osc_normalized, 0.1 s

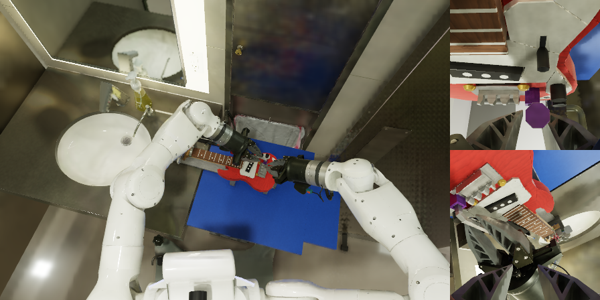R 412 -207 210, 42 69 -59, -67 67 31, 19. L 482 -191 126, -24 -77 -59, 95 -30 0, 17. Camera 40 -39 1083, 44 -2 -90, -2 -100 1

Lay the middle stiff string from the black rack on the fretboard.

[0.018, 0.008, 0.007, -0.097, 0.010, 0.028, 0.37, 0.028, 0.062, 0.068, 0.011, -0.008, 0.003, 0.58]
